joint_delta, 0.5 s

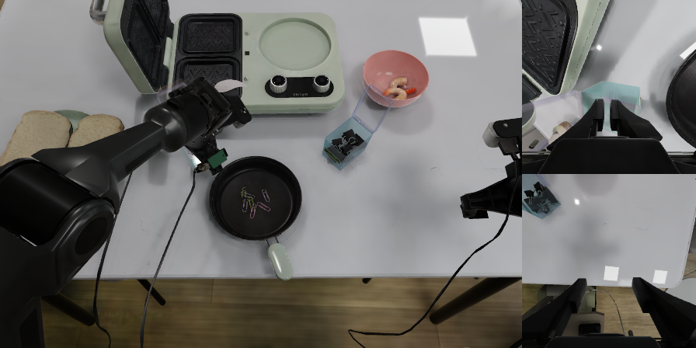R joints -12 73 -51 0 58 -16, 251 -337 141, 22 -6 -97, 8 -99 8, 70. L joints -32 121 -87 25 52 14, 424 136 41, 32 23 -92, -78 -49 -40, 7. Camera 17 10 680, 47 0 -88, -1 -100 0

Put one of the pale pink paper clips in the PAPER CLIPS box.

L494445457446579440501
